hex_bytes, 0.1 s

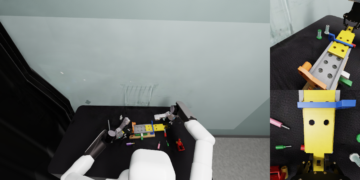R 304 1093 621, -19 98 -3, -11 0 99, 24. L -5 1095 577, 61 58 54, 66 1 -75, 0. Camera 1197, 2 71 70, 100 -3 0

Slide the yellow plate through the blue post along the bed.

81F7FF804800800800FFF800800800800800800FFF
